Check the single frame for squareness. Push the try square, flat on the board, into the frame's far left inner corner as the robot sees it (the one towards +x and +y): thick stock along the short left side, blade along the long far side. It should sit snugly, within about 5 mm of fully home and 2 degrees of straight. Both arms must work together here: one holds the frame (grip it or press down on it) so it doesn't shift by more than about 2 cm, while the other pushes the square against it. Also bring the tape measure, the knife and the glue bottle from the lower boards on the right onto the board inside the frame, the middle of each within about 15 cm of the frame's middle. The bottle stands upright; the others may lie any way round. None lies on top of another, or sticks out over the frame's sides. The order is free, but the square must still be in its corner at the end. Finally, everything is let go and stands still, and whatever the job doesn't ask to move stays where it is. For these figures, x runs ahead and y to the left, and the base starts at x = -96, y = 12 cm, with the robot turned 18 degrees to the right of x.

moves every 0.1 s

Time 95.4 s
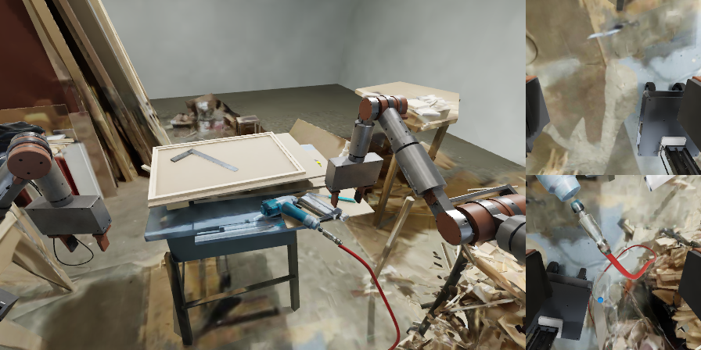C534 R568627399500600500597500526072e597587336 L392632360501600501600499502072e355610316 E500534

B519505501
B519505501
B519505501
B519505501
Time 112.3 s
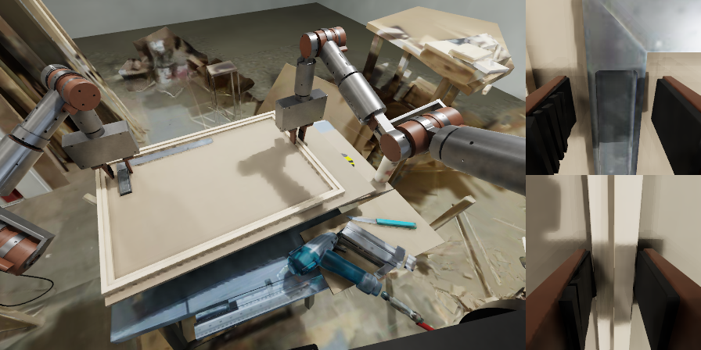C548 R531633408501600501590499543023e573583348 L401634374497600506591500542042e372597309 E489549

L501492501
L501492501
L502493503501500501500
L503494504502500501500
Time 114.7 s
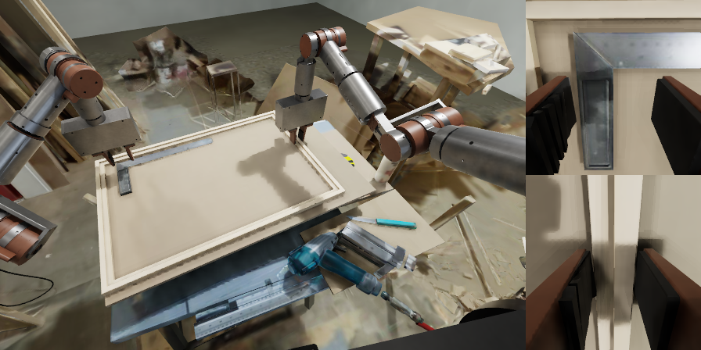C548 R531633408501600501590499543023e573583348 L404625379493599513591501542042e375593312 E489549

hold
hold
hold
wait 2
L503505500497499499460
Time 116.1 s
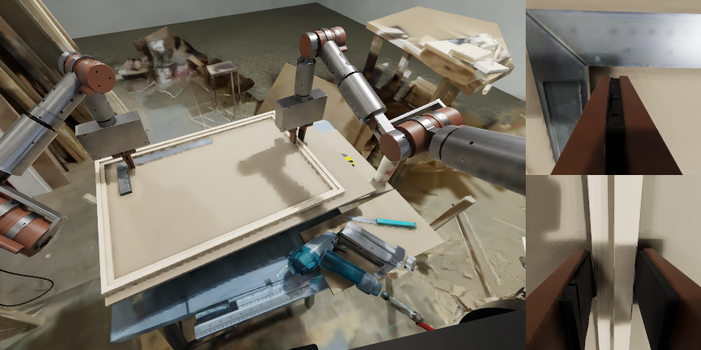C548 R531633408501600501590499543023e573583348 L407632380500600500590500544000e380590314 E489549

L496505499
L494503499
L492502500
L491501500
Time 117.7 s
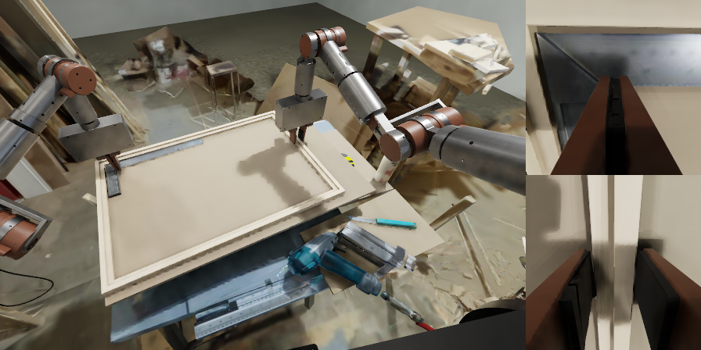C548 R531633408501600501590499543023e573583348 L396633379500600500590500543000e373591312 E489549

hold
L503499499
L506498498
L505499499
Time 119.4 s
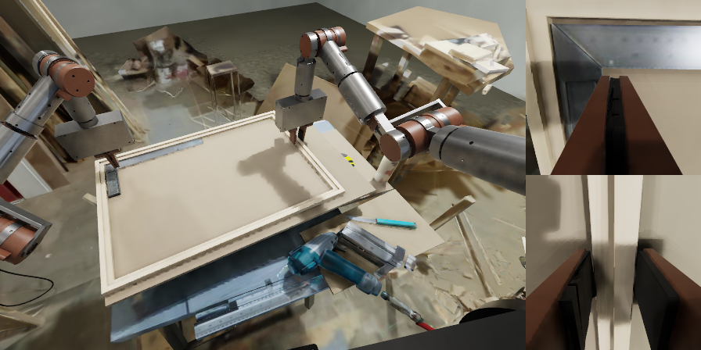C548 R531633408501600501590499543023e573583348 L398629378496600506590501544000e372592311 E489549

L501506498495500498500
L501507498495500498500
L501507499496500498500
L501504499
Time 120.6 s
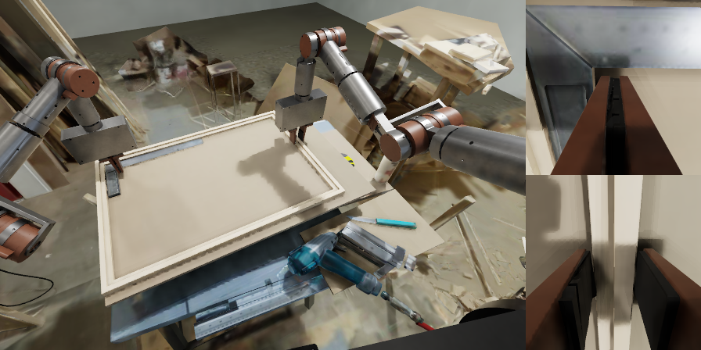C548 R531633408501600501590499543023e573583348 L399634377500600500590500544000e373592312 E489549

L497501501
L497500501
L499500501
L498500501
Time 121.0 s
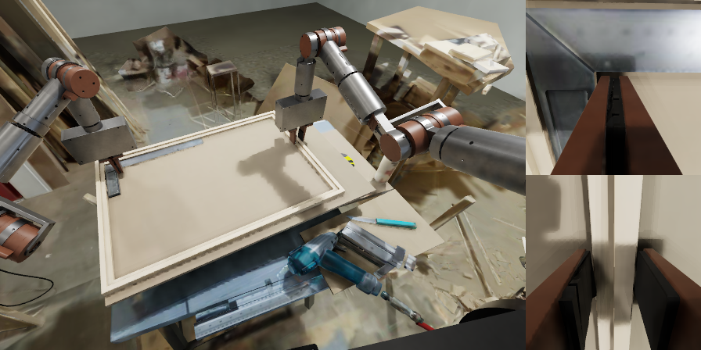C548 R531633408501600501590499543023e573583348 L398634377500600499590500544000e373592312 E489549

L498500500
L498500500
L498501501
L498500501
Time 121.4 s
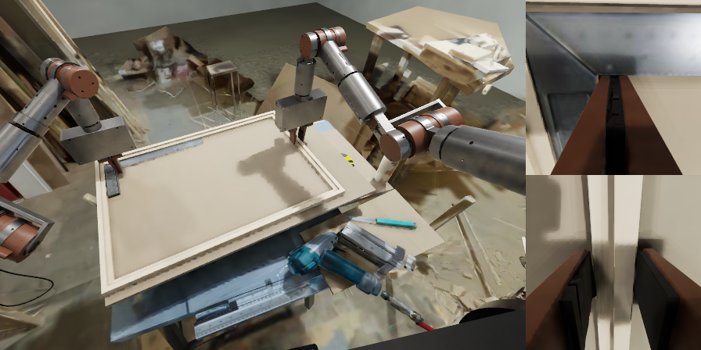C548 R531633408501600501590499543023e573583348 L398635377500600499590500544000e373592312 E489549

L498500501
L498500501
L497500501
L497500501
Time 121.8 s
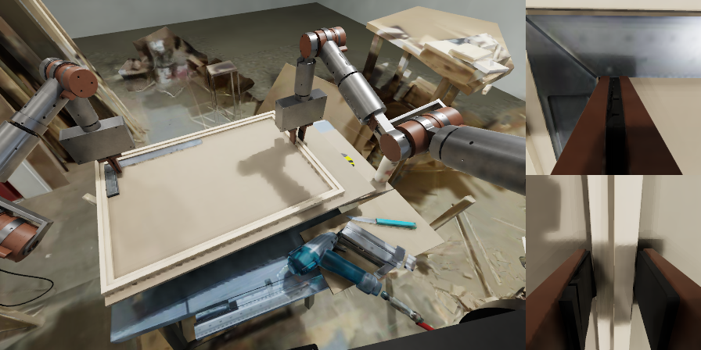C548 R531633408501600501590499543023e572583348 L397635378500600499590500543000e373592312 E489549

hold
hold
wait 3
L503499499
L507498498
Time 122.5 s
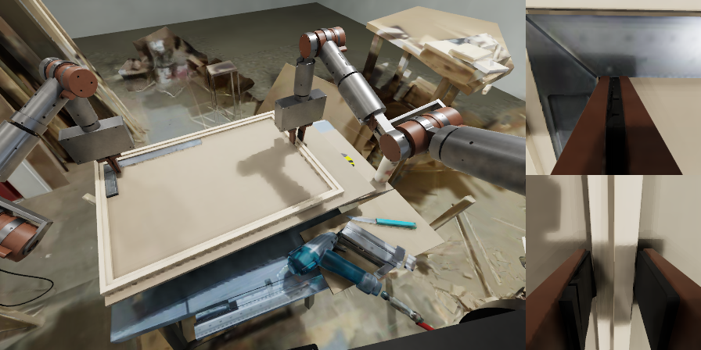C548 R530633408501600501590499543023e572583348 L397634378500600499590501544000e373592312 E489549

L506499499
L504496500501501500500
L504492500503501501500
L503489500505500502500
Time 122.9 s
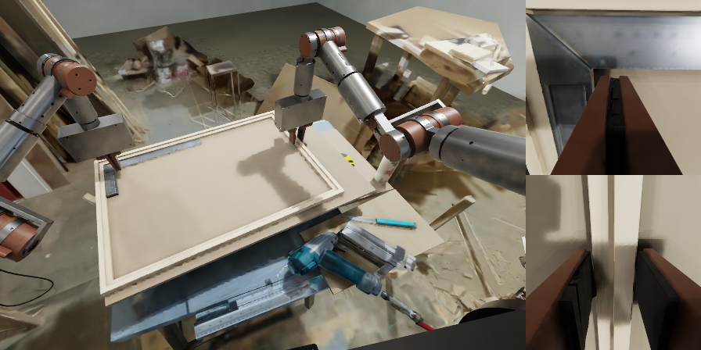C548 R530633408501600501590499543023e572583348 L398631378499600503590500543000e373592312 E489549

L501488500505500503500
L500489500505501503500
L500489501505501502500
L501494500503500501500
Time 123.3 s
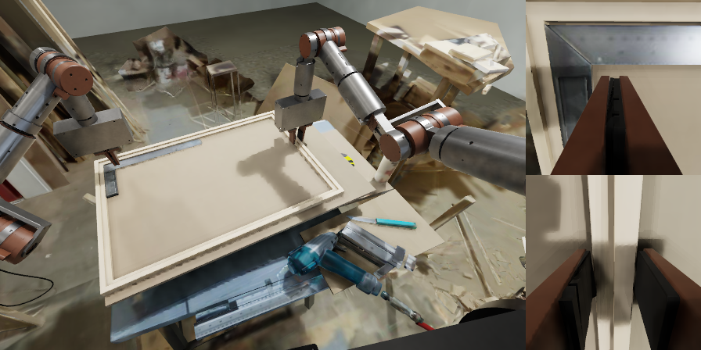C548 R530633408501600501590499543023e572583348 L399626378495599510591500542000e372592311 E489549

hold
hold
hold
hold
R500500500500500500514 L500496500500500500540
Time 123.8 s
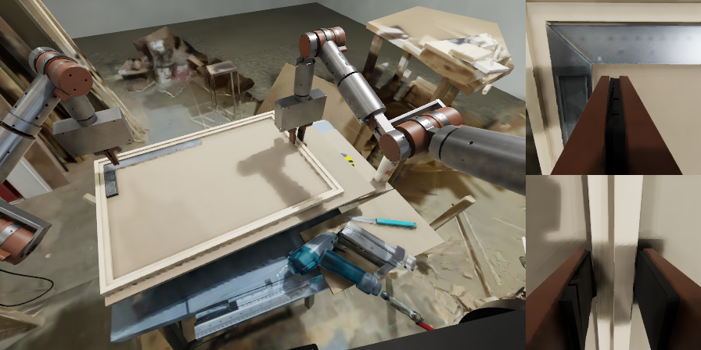C548 R530633408501600501590499543027e572583348 L399626378495599510590500543008e372592311 E489549

R500500500500500500514 L500492500500500500540
R500500500500500500505 L500493501500500500540
R500495500 L500492501500500500533
R500489500 L500490500500500500520
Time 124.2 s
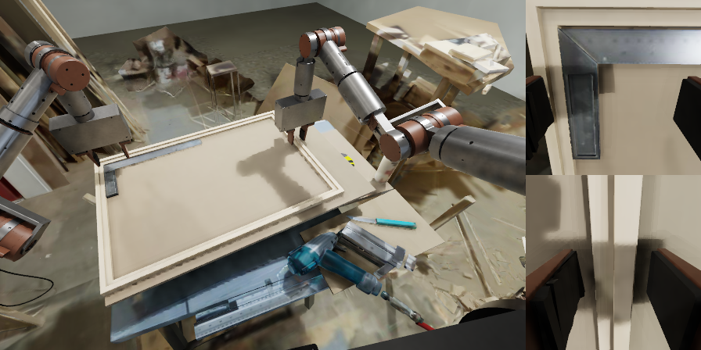C548 R530633408501600500590499543036e572583348 L398623378494599510590501543069e372591312 E489549

R500488501 L500489500
R500487501 L501488500
R500487500 L500488500
R500487500 L500488501
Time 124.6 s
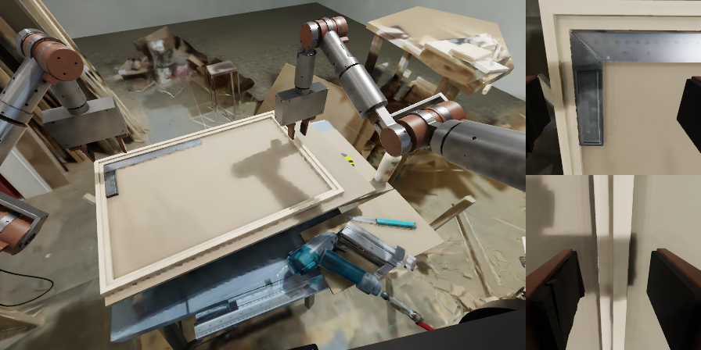C548 R530627408501600500590499543036e572580349 L398618378494599510590501543071e372588313 E489549

R500493500 L500493501
hold
hold
hold
R504499502500500501500e505502501
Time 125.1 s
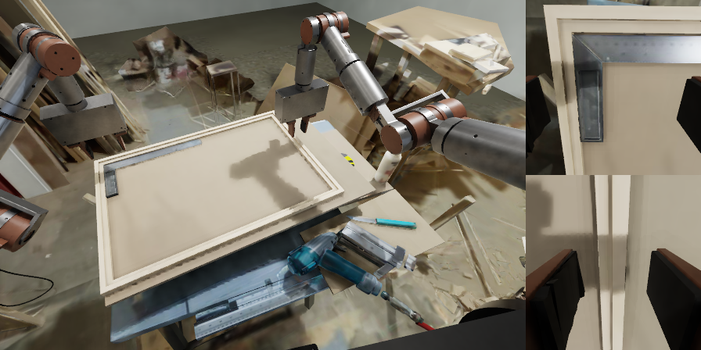C548 R531625409501600501590499543036e573579349 L398616378494599510590501543071e373587314 E489549

R516496504499499504500e517508504
R534492506499498508500e535514508
R551488507500497510500e552519509
R564483504502495509500e562519507
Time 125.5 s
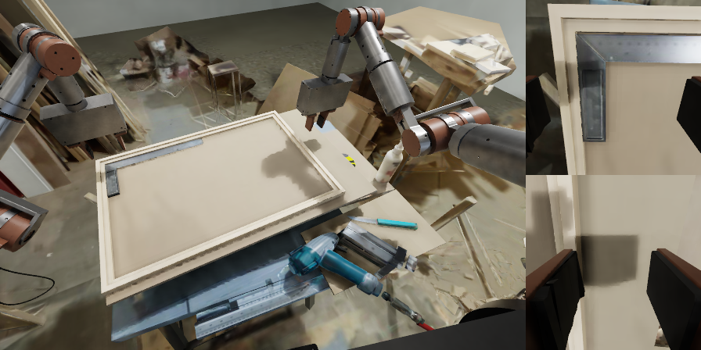C548 R547620410489599500587510548036e589585351 L398616378494599510590501543071e373587314 E489549

R576478497504492508500e572518503
R582476487505489505500e577515498
R583476477506486501500e578510492
R578477468507484498500e574505488
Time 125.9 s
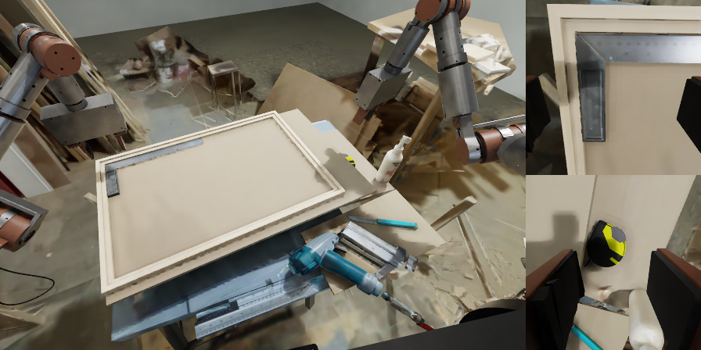C548 R579609402482598504575511565036e620590350 L398616378494599510590501543071e373587314 E489549

R567481463507483495500e566500485
R557486464505485492500e555495485
R544489472503489492500e540493488
R526494482502493495500e523496492
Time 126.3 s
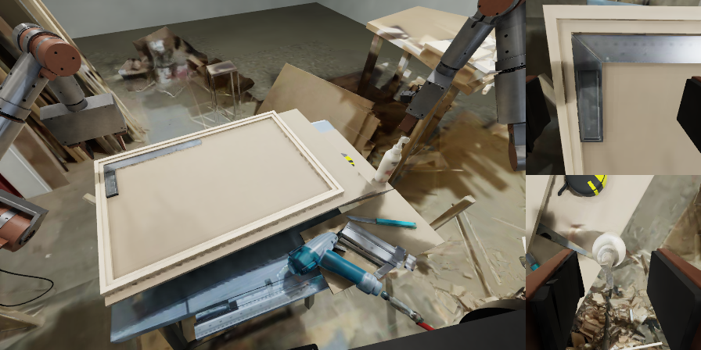C548 R601603388490599507561500579036e640588344 L398616378494599510590501543071e373587314 E489549

R510498493501497498500e509499497
R502500499
hold
hold
hold
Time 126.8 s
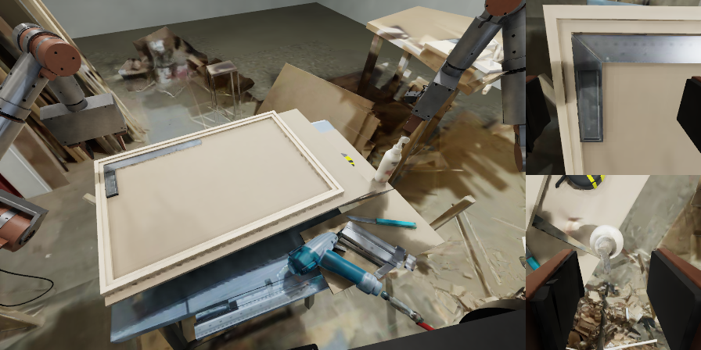C548 R602603387491599508560499580036e643588344 L398616378494599510590501543071e373587314 E489549

R498506499500500500514
R496510498500500500514
R496512497e513499494
R496513497e517495493
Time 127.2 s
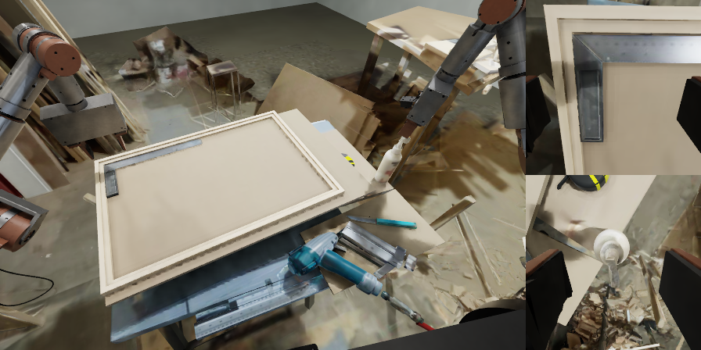C548 R600607386490599508560499580050e645589342 L398616378494599510590501543071e373587314 E489549

R500513498
R501513499
R500513499e514497493
R500513499e516493493
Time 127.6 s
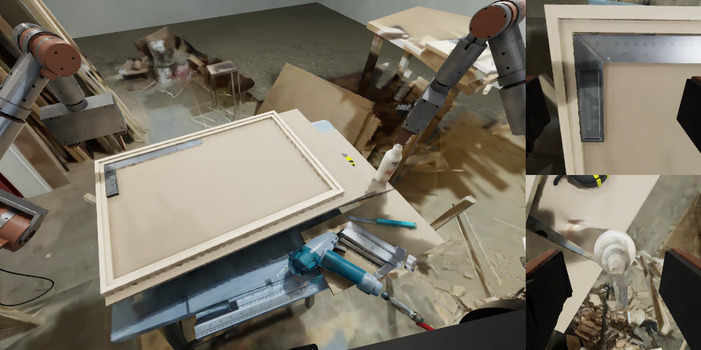C548 R600612386490599508560499580050e649589339 L398616378494599510590501543071e373587314 E489549

R503513499
R501513499
R500513499
R501513500e510497495
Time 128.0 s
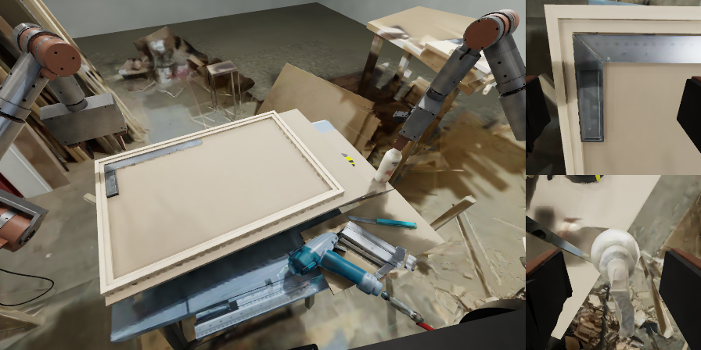C548 R600617386490599508560499580050e652589337 L398616378494599510590501543071e373587314 E489549

R501513500e510496495
R501512500
R500511499
R501510499
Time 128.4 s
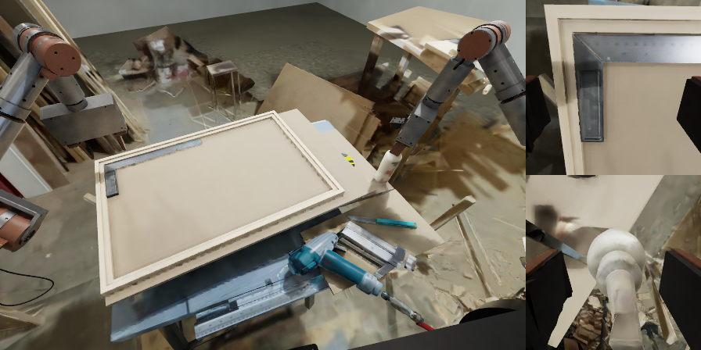C548 R600622386490599508560500580050e655589335 L398616378494599510590501543071e373587314 E489549

R501509500
R500507500
R500504500500500500464
R500502500500500500464
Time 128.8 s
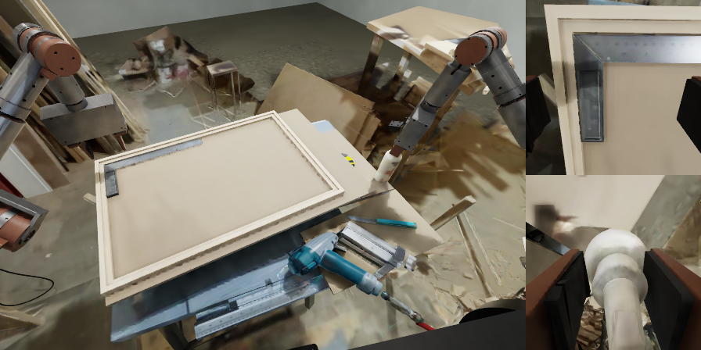C548 R600625385490599508560500580027e655590334 L398616378494599510590501543071e373587314 E489549

R500500500500500500485
R500500500500500500490
R500500500500500500490
R500500500500500500490
R500495500
R500489500
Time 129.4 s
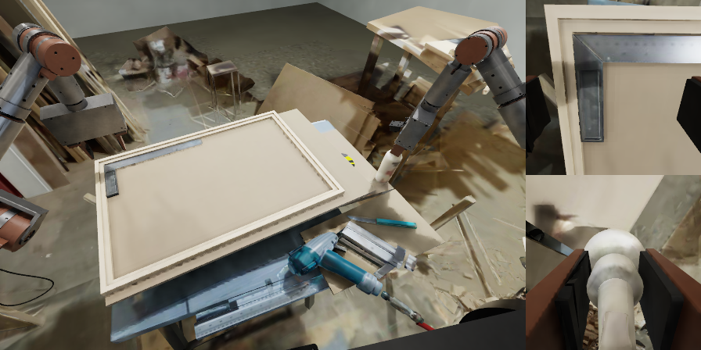C548 R600624385491599507560499580024e655590335 L398616378494599510590501543071e373587314 E489549

R500487500
R499487501
R499487501e502488504
R500486500e503486503
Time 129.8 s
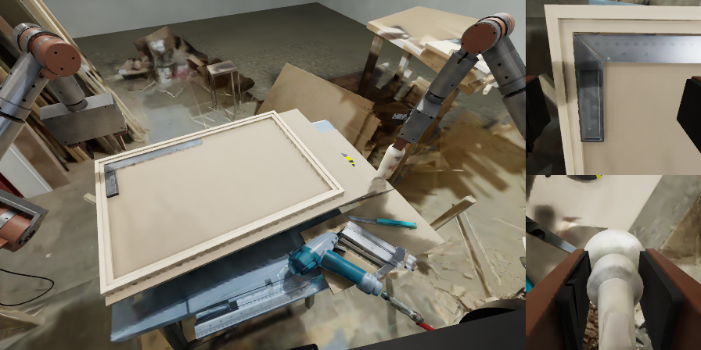C548 R600618385491599508559499581024e655586337 L398616378494599510590501543071e373587314 E489549

R501486500
R500487501
R500487501
R500486500
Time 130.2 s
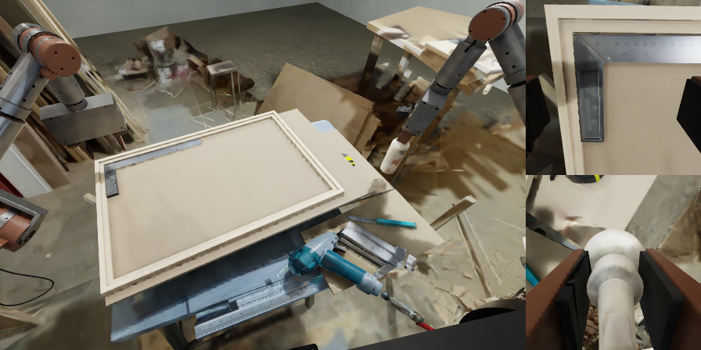C548 R600612385491599508559499580024e655583338 L398616378494599510590501543071e373587314 E489549

R499487500e503486503
R499487501e504485502
R501485501
R500486501
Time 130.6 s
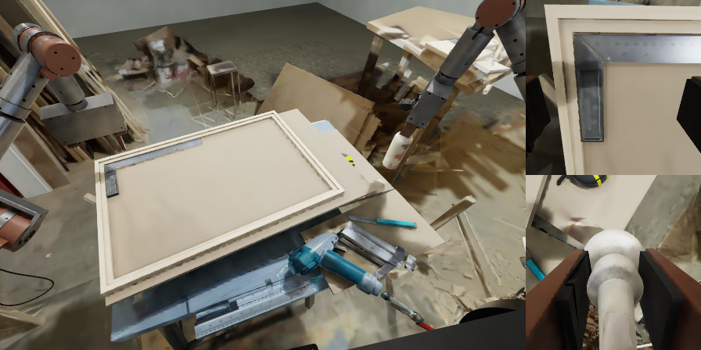C548 R600606386491599508559499580024e655578340 L398616378494599510590501543071e373587314 E489549

R500487500
R500487500e502486502
R500486501e503484502
R501485501
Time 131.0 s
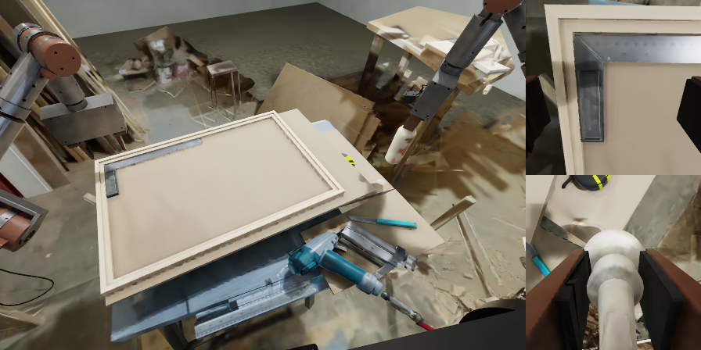C548 R600601385491599508559499580024e655573341 L398616378494599510590501543071e373587314 E489549

R499486501
R499487501
R500487500e503485501
R500486500e504483500
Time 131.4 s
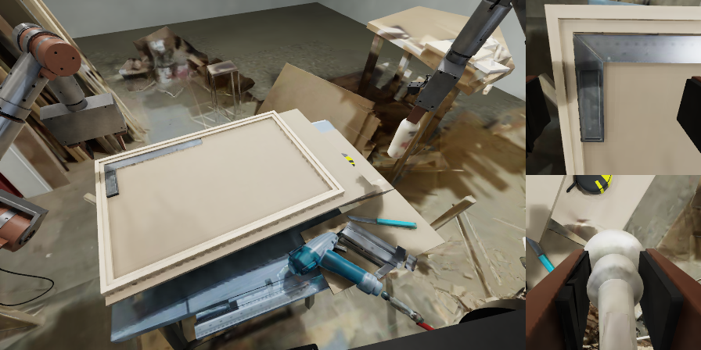C548 R600595385491599508559499581024e654569342 L398616378494599510590501543071e373587314 E489549

R501485500
R500486501
R500487501
R499487500e502485500
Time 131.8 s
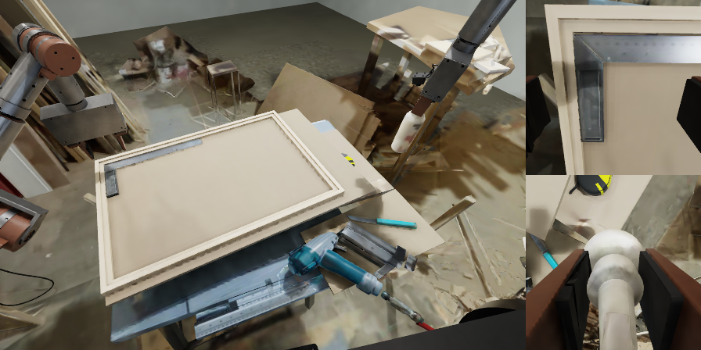C548 R600589385491599508559499580024e654565343 L398616378494599510590501543071e373587314 E489549

R499486500e503483499
R501485500
R500491501
hold
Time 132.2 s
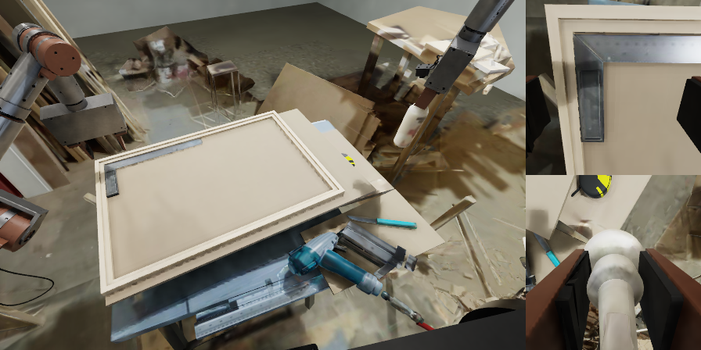C548 R600585386491599508560499580024e653561343 L398616378494599510590501543071e373587314 E489549

hold
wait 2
R496501501e498501501
R485503504499500502490e490503506
R470505507498501503490e479505511
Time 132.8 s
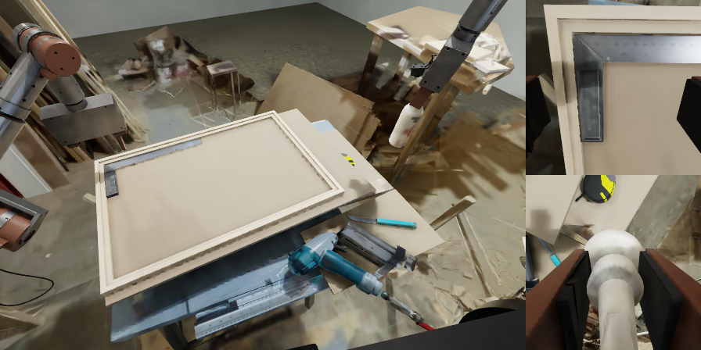C548 R596586387489599507560501580024e650561345 L398616378494599510590501543071e373587314 E489549

R455506509497501504490e468505516
R442507509497500505490e458505518
R428508507497500505490e448505519
R419508503496500504490e440503518
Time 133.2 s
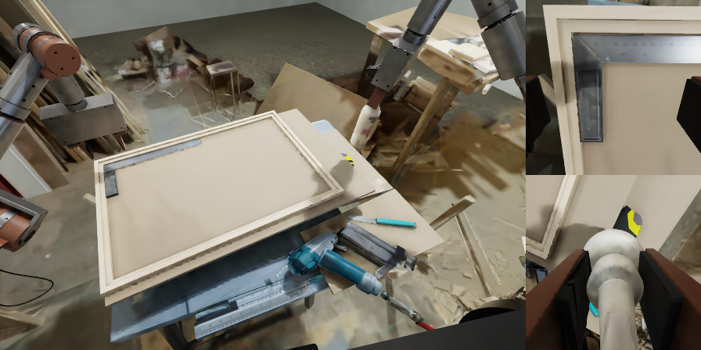C548 R569589391482598502561509579024e631563353 L398616378494599510590501543071e373587314 E489549

R409507497496499503490e431500516
R403507490497499502490e425498511
R402508482497500501490e423496504
R400507473498499499490e420492497
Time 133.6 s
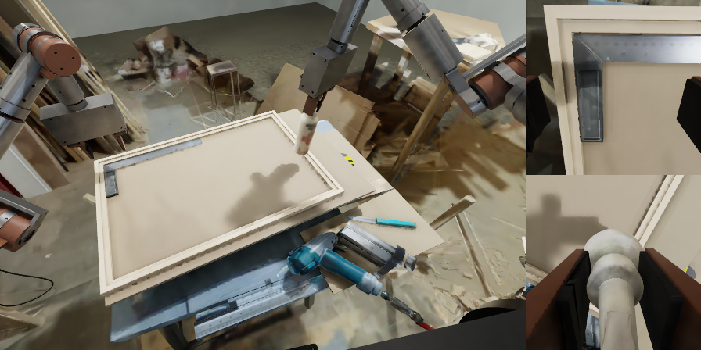C548 R528592387480598498561514578024e600562356 L398616378494599510590501543071e373587314 E489549

R403507465e419489490
R408507459500499497490e422488483
R415507454502499496490e425487476
R425506453503499496490e434487472
